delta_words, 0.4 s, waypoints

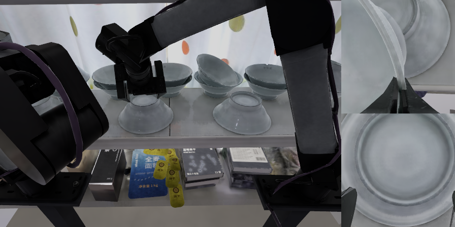R -93 299 509, -11 68 72, 99 -3 17, 87. L -430 233 421, -15 47 87, 96 26 3, 2. Camera 408, -1 59 81, 100 1 0

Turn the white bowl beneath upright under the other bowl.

R left 7 down 10 away 57 tipaway 4 cw 3 tipleft 1 L right 0 tipaway 0 close 2
